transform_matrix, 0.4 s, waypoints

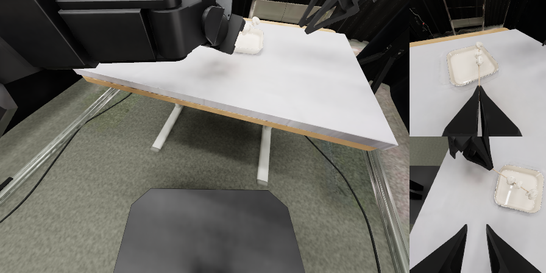R 598 -210 101, -2 54 -84, 100 2 -1, 35. L 628 -45 56, 70 -53 -48, -60 -80 0, 1. Base. Camera 219 24 226, 51 0 -86, 2 -100 1
right matrix: -0.013 1.000 -0.019 0.598 0.843 0.021 0.537 -0.210 0.538 -0.009 -0.843 0.101; gripper: 0.035
left matrix: 0.380 -0.602 0.702 0.628 -0.288 -0.799 -0.528 -0.045 0.879 -0.002 -0.477 0.056; gripper: 0.001
base: 0.000 0.000 0.000

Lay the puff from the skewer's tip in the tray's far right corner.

right matrix: -0.063 0.998 -0.026 0.611 0.840 0.067 0.538 -0.188 0.539 0.011 -0.842 0.101; gripper: 0.034
left matrix: 0.286 -0.795 0.535 0.607 -0.373 -0.607 -0.702 -0.018 0.883 0.001 -0.470 0.056; gripper: 0.000
